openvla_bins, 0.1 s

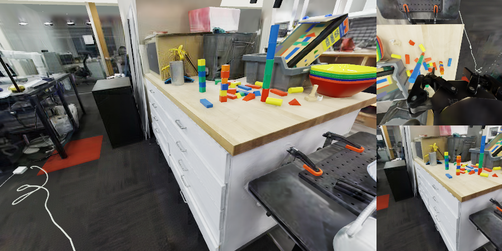R 228 -355 445, -10 81 57, -93 13 -35, 88. Camera 250, -6 -88 -47

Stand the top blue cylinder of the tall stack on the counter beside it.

142 120 142 124 120 116 255
